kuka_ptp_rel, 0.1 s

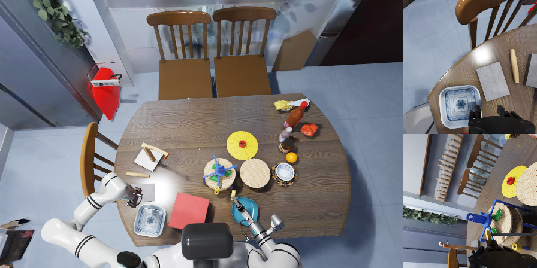R joints -49 81 -136 -127 16 -15 68, 237 -148 228, 85 44 -30, -12 -38 -92, 8. L joints -34 -62 112 107 100 94 62, 270 295 170, 0 0 -100, 94 -33 0, 42. Camera 71 -10 1302, 42 -1 -91, -5 -100 -2

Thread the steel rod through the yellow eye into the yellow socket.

R: PTP_REL {A1 0.53, A2 1.07, A3 -2.53, A4 0.94, A5 -0.08, A6 -2.88, A7 0.75}
R: GRIP(0.0)
L: GRIP(42.0)
